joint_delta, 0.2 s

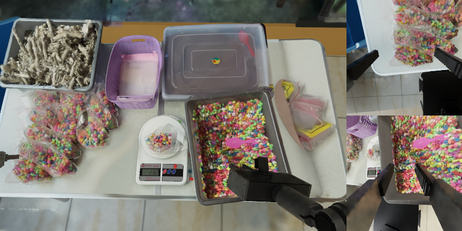R joints 120 -73 -79 -114 43 116 15, 395 -293 185, 44 37 -81, 6 -92 -39, 32. L joints -110 -84 107 -132 -9 134 -21, 390 400 170, 27 1 -96, -3 -100 -1, 92. Camera 239 -195 964, 35 11 -93, 8 -99 -8

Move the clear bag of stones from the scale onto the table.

R558442438624455455503499
